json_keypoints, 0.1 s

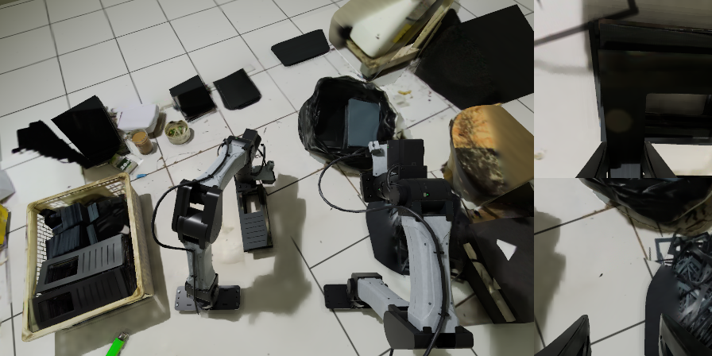R 243 -230 313, 53 0 -85, 11 -99 6, 44. L 350 116 77, -1 1 -100, -98 -19 1, 21. Camera -85 28 963, 47 1 -88, -1 -100 -2
{"right": {"points": [179.1, -230.3, 414.6, 239.6, -198.0, 311.0, 246.5, -261.9, 315.1]}, "left": {"points": [351.6, 114.2, 196.6, 329.9, 111.7, 76.9, 370.2, 119.5, 76.4]}}

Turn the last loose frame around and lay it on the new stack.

{"right": {"points": [179.3, -230.2, 414.5, 239.7, -197.7, 310.9, 246.7, -262.3, 315.1]}, "left": {"points": [359.0, 108.8, 179.5, 343.4, 108.0, 59.7, 370.4, 112.0, 59.3]}}
